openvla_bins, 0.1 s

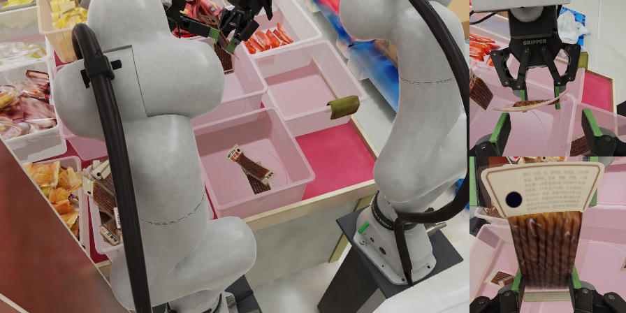R -28 -312 1170, -51 85 13, -59 -45 67, 51. L -69 -336 1105, 75 6 66, 56 48 -67, 83. Camera 1113, 0 -58 -82

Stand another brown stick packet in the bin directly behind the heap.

128 128 128 128 128 128 33 131 128 131 128 128 128 236
